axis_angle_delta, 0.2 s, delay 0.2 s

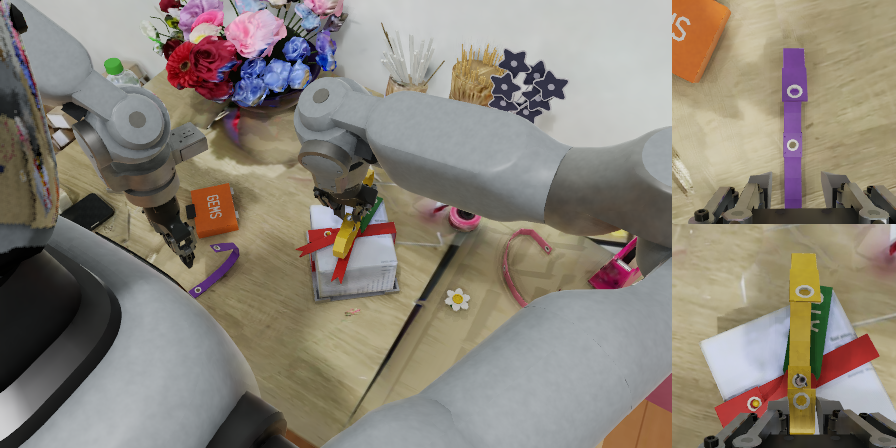R 435 23 167, 27 6 -96, 23 -97 0, 19. L 251 236 117, 0 0 -100, -28 -96 0, 35. Camera -14 -225 848, 50 31 -81, 52 -85 0

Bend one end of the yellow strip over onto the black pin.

right position: 0.3 0.0 0.1; rotation: 0.51 0.49 -0.70 0.1; gripper: 0.8
left position: 0.0 0.0 0.0; gripper: 3.5
